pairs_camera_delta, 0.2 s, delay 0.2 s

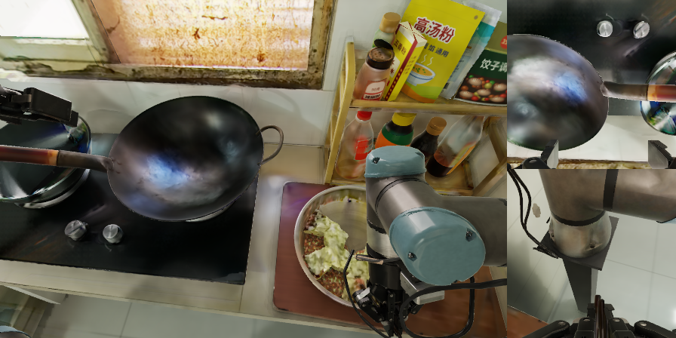R 242 273 538, 16 92 37, -98 19 -6, 11. L -315 -76 474, 12 9 99, -99 -5 12, 88. Camera 762, -6 -57 -82

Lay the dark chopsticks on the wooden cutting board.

R: position x=+2 y=+4 z=-23 rotation rx=+0.1 ry=+0.0 rz=+0.0 grip=-10
